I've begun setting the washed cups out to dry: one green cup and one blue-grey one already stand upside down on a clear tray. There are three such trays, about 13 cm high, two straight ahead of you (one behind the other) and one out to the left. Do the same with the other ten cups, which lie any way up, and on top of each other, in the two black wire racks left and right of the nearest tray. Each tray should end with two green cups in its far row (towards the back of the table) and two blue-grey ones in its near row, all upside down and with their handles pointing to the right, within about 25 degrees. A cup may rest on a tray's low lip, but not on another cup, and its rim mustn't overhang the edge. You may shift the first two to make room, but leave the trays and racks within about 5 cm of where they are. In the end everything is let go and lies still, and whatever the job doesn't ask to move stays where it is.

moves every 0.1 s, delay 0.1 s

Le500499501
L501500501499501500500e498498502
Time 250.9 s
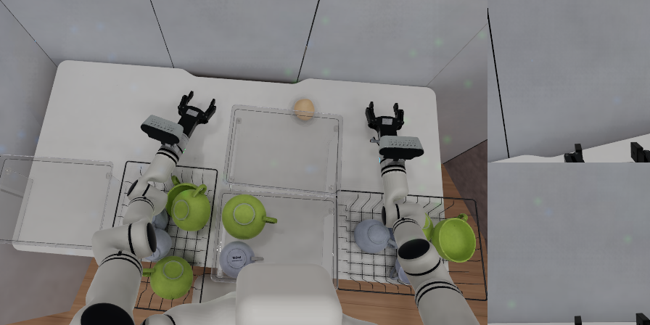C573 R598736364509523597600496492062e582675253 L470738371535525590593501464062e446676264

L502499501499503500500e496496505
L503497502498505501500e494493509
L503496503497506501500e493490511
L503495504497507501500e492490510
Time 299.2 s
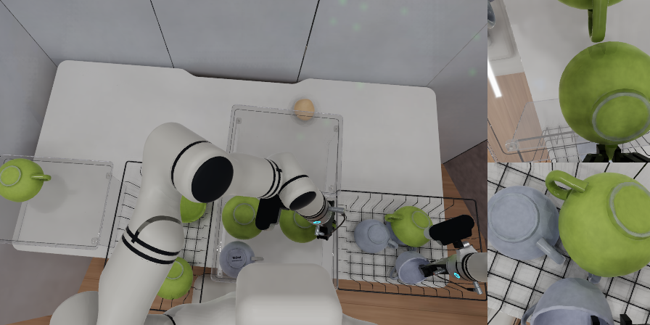C573 R619749255504600502594496533015e631618234 L552721277540591490523500597011e485605280

R501500501500500500486
R501500500500500500493
R501500500500500500493
R501500500500500500493
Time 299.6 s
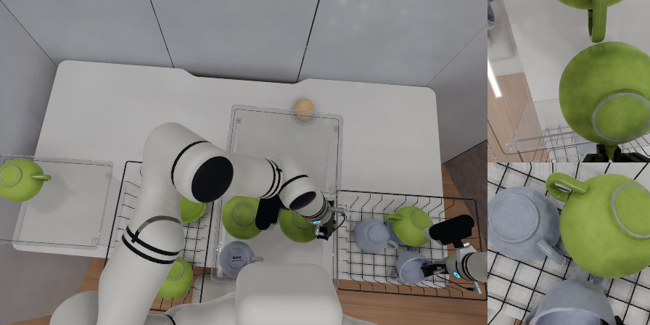C573 R619749255503600502594496533008e631618234 L552721277540591490523500597011e485605280

hold
hold
hold
hold
R501486499 L500500500499500500514
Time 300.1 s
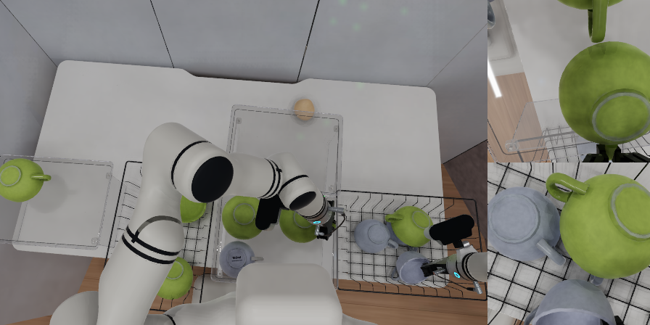C573 R619749255503600503594496533008e631617234 L552721277540591490523500597011e485605280

R501471499 L500500500499500500513
R501463501 L500500499500499500510
R501462504
R499462505501500501493
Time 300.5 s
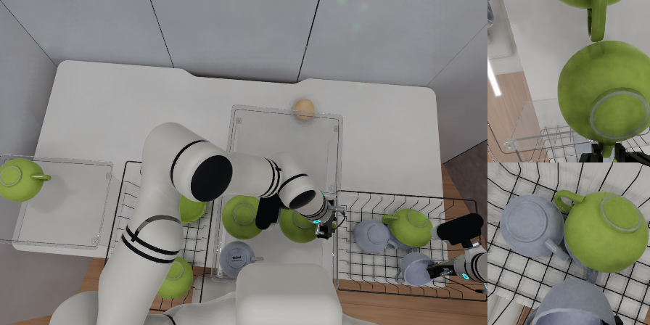C573 R618738254502600502594497533007e630608232 L552721277540591490522500598022e484604280

R488471508500498506493 L499485499
R479480512499497509494 L499470499
R480487510500498508494 L502469501
R481490508499499508494 L499469500501502498509
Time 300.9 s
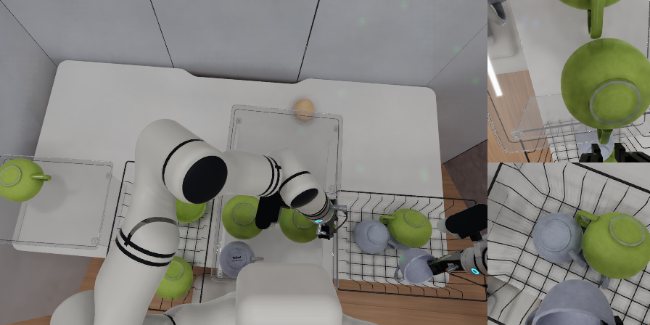C573 R611728257493600501592507538007e628600230 L552714277540591490522501598022e482599279

R478491506498498510494 L495466498501504496509
R475491508499497511494 L494463499501503495506
R473491506499497511494 L490464498502505491500
R471490507499497512494 L487465496504508487500
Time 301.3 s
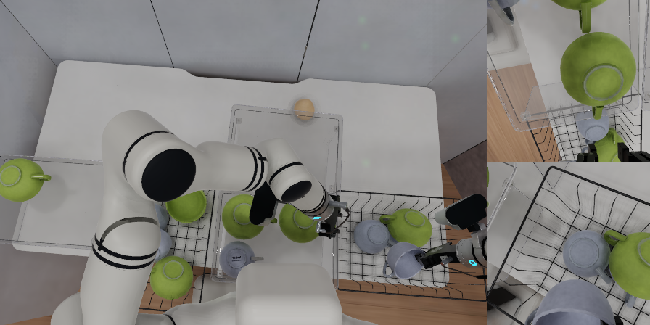C573 R602724260478598499588520543007e628601229 L550701276545588489528497596030e474591278

R479493505499498509494 L488477498502505491500
R478493505499497509494 L488478498502505491500
R470490508499495513494 L486474498504507488500
R474492508499497511494 L487480500503504490500
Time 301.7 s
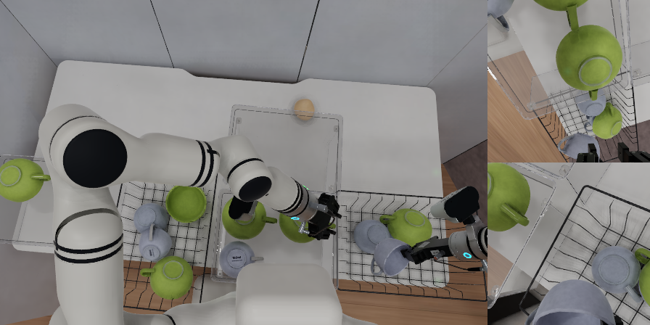C573 R592720262464593496581533548007e629605230 L546690274557581488537487592030e457588280

R475493506499498510494 L484480500503505489500
R469489509500496513494 L481475498504508486500
R478492507500497509494 L485485502501503491500
R478493505500497509494 L484490503501502491500
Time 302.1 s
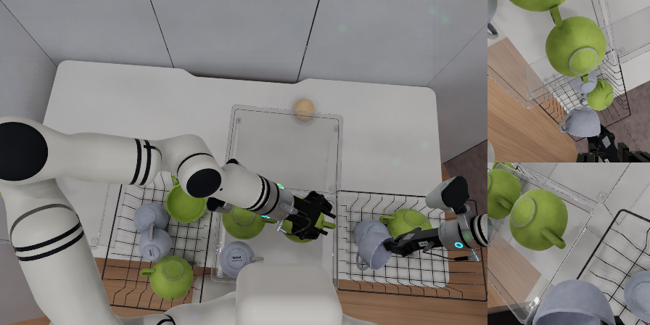C573 R581717265450587494573545551007e630610232 L540681273569571486543475587030e438593280

R470489508501496513494 L481485500505506487500
R475491508501498510494 L482491502502502492500
R478493505500498509494 L482495503501502493500
R477491507501497510494 L483493501503505490500
